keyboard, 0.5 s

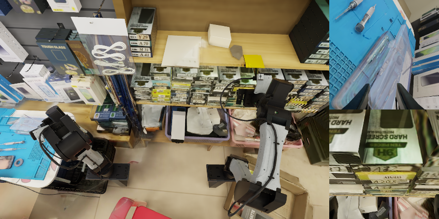R 361 619 458, 4 57 82, 100 -1 -4, 98. L -630 807 375, -93 36 4, -27 -77 58, 27. Camera 874, -1 86 52, 100 1 0

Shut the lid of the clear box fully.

L> x1
